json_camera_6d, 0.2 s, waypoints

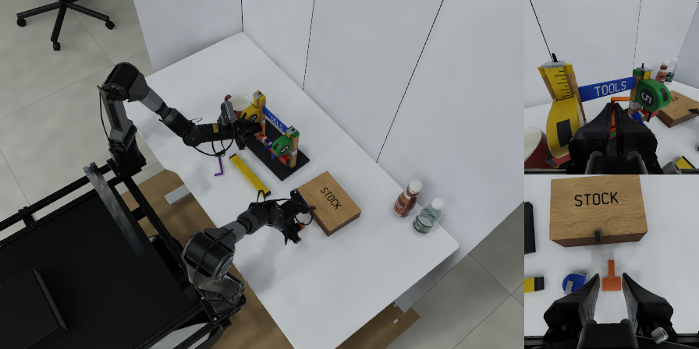R 97 152 1359, 43 24 87, 49 74 -45, 36. L -12 -151 1425, 96 -13 26, 25 83 -50, 5. Camera 1291, 0 -52 -85
{"right": {"position": [0.097, 0.152, 1.359], "rotation": [0.755, -0.623, -0.204, 0.492, 0.744, -0.452], "gripper": 0.036}, "left": {"position": [-0.012, -0.151, 1.425], "rotation": [0.151, -0.544, -0.826, 0.254, 0.828, -0.499], "gripper": 0.005}}

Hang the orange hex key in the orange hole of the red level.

{"right": {"position": [0.097, 0.152, 1.359], "rotation": [0.755, -0.623, -0.205, 0.492, 0.744, -0.451], "gripper": 0.036}, "left": {"position": [-0.012, -0.147, 1.431], "rotation": [0.151, -0.546, -0.824, 0.255, 0.827, -0.501], "gripper": 0.000}}
